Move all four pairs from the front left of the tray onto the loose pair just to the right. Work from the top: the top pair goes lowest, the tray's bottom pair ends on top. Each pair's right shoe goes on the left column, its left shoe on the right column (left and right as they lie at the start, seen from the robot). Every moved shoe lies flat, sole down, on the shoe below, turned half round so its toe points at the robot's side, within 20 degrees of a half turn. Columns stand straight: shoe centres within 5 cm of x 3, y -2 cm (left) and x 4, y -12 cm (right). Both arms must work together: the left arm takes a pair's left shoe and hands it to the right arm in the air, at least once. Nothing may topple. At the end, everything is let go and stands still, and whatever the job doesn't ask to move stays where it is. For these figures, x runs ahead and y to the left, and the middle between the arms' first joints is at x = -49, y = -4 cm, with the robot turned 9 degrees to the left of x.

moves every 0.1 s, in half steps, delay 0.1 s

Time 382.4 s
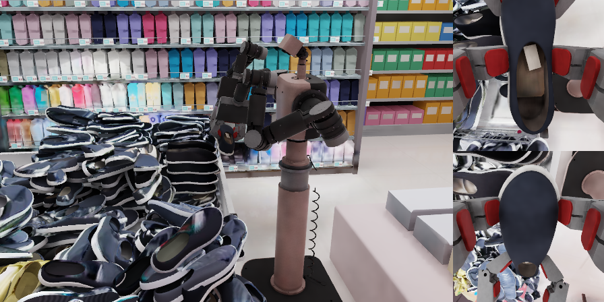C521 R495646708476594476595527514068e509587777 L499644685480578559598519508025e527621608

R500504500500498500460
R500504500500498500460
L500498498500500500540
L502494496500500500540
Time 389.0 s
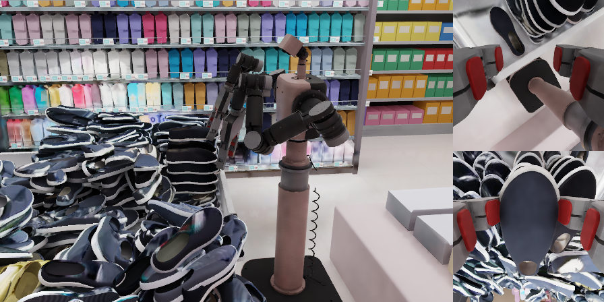C521 R475658731463593497511501401068e507603777 L498665666484593533545477586085e527622608

R486516500502502498490
R488516501e503516492
R492516501e503522494
R496518498
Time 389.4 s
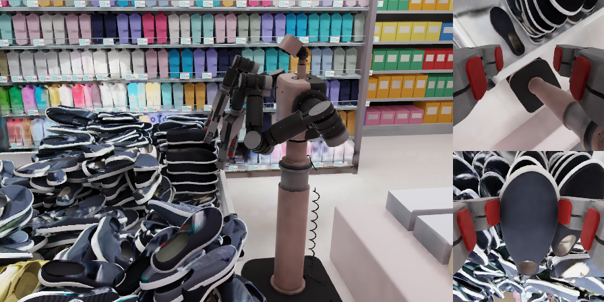C521 R473661730464593498510501400068e507604777 L498665666484593533545477586085e527622608

R498510500500502498540
R502500502500502498540
R502496500500500500540
R500496498
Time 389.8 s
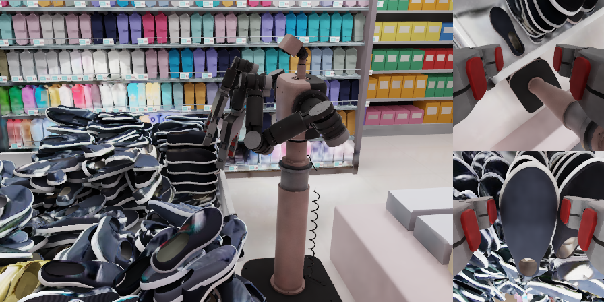C521 R472662731464593498509502400100e507606776 L498665666484593533545477586085e527622608

R502496498
Re503508492
R510478497500494500500e505496489
R519458496500488500500
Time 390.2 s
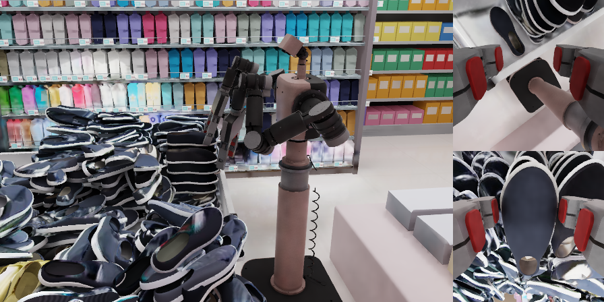C521 R473661730464593498510501400100e507605775 L498665666484593533545477586085e527622608

R523444493500484500500
R527436491500480500500
R522452484500474500500
R514474479502470500500e498468514
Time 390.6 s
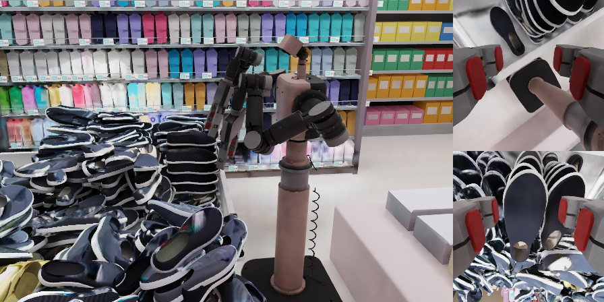C521 R478648728465593493526502404100e508598774 L498665666484593533545477586085e527622608

R511486477504470502492e496474518
R508494479504470502492
R508498479504468500500
R509500477504468500500
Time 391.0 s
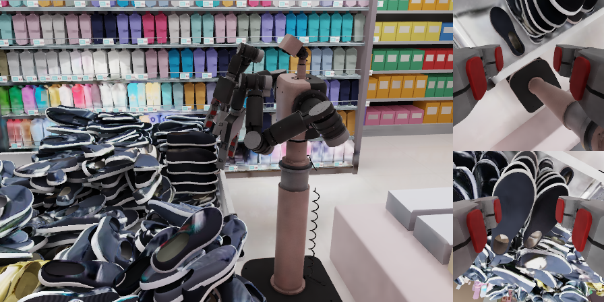C521 R481647724467593488547505412092e508594776 L498665666484593533545477586085e527622608

R509500477504468502500
R509500477504468502500
R509500477504468502500e499488508
R509500477504468502500e499488510
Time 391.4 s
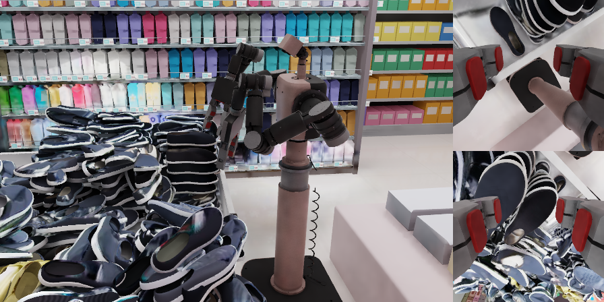C521 R483646718469593482568508427092e508594776 L498665666484593533545477586085e527622608

R507498477504470504500
R509500477504470504500
R509500477504468502500
R509500477504468502500
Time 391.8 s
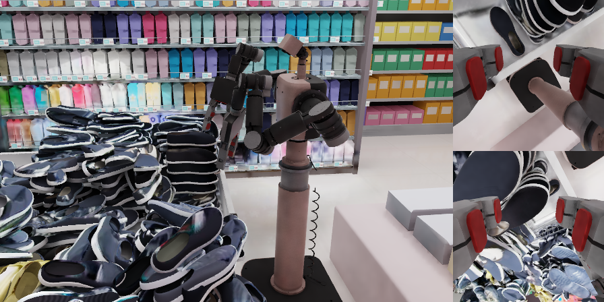C521 R484647713472593477585513448092e507593777 L498665666484593533545477586085e527622608

R509500475504468504500
R509500477502468504500
R509500477502470504500
R509500477502470504500
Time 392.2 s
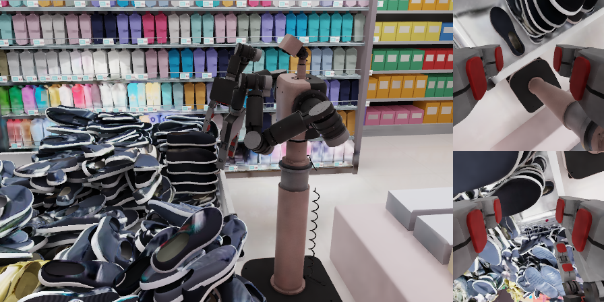C521 R486646707475593473594516471092e508593777 L498665666484593533545477586085e527622608

R509498477502470502500
R507494477502474502500
R509486473502474504500e506476499
R512478469502474504500e508468497
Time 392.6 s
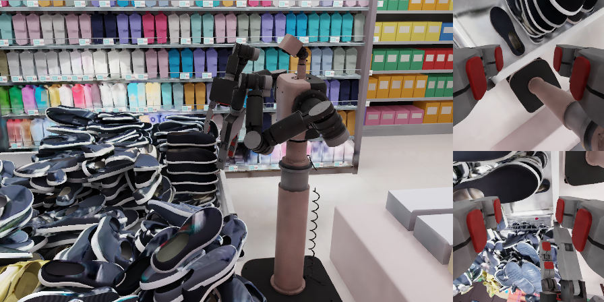C521 R489645701480593468598519493092e508591776 L498665666484593533545477586085e527622608

R512470465502472504500
R515466459501466506500
R515466455499466506500
R515468457500468504500
